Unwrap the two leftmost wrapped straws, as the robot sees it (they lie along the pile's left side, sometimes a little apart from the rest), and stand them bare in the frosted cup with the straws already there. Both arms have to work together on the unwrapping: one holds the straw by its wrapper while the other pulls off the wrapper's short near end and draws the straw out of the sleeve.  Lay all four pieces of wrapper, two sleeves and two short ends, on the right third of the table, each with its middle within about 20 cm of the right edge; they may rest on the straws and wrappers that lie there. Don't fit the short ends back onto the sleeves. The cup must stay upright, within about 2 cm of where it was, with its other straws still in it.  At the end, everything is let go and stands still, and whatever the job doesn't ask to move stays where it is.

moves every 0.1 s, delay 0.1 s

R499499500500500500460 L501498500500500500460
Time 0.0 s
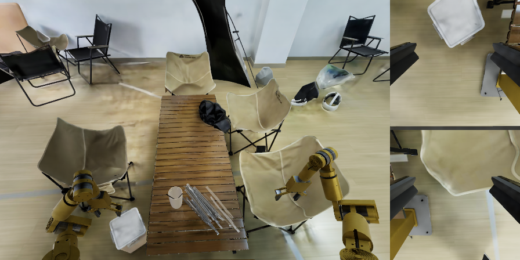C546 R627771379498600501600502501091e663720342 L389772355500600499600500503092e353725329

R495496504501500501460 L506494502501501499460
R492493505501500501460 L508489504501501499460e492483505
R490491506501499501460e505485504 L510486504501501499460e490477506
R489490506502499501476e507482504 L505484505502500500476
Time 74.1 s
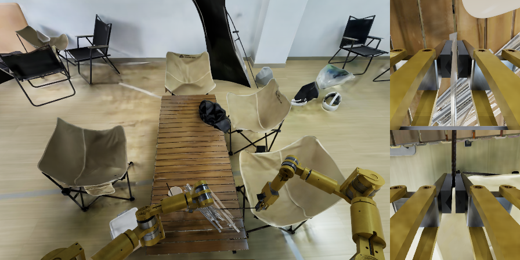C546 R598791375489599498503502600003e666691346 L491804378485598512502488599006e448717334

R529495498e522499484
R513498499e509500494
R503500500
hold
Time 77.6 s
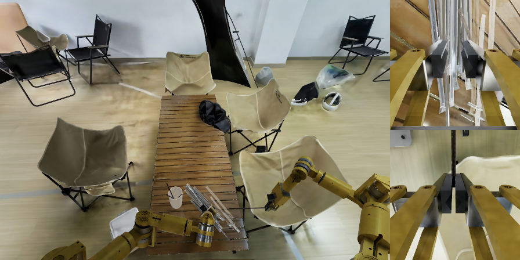C546 R606790374489599500504500600003e674691341 L522803375510588546573462557019e444724333

hold
L495500498498499500500e497501502
L479501493494496501500e488503507
L459500487488493501500e476505513
L443495482483491501500e465507518
L432486480481490501500e457507519
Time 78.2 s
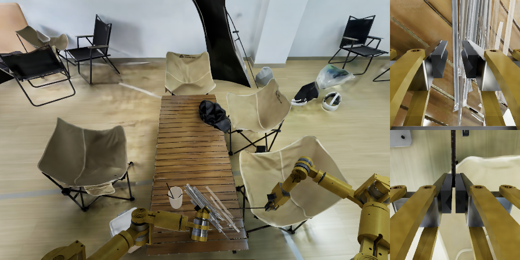C546 R606790374489599500504500600003e674691341 L506802370504594533568473568019e436725336

L426476481482491501500e451507518
L422469484484493500500e447507516
L422465488487495499500e445506512
L425466492491497498500e448505508
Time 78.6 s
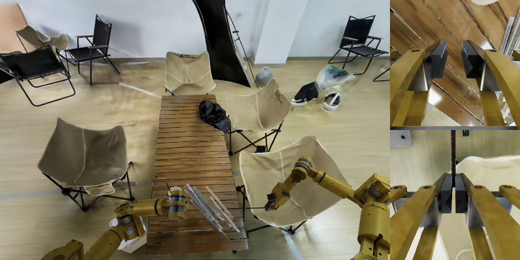C546 R606790374489599500504500600003e674691341 L475790360501600509561492579019e417728342

L433469496495498498500e455504504
L446477499e466503502
L467486501e480501501
L487495501e492500500
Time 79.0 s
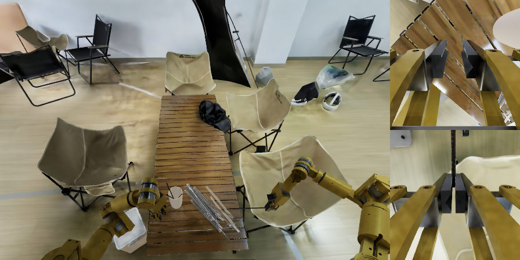C546 R606790374489599500504500600003e674691341 L453780359502600504559495580020e403729344

L497499500
hold
hold
hold
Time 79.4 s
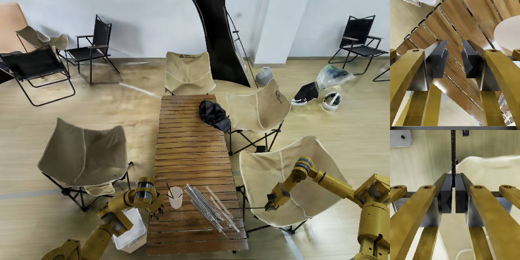C546 R606790374489599500504500600003e674691342 L452780359503600505560495580020e401729344

R497499504501499500500e497499502
R489499517506496500500e492497506
R477497535511493500500e485494512
R464492551517489500500e476490517
R451483565523484500500e470485520
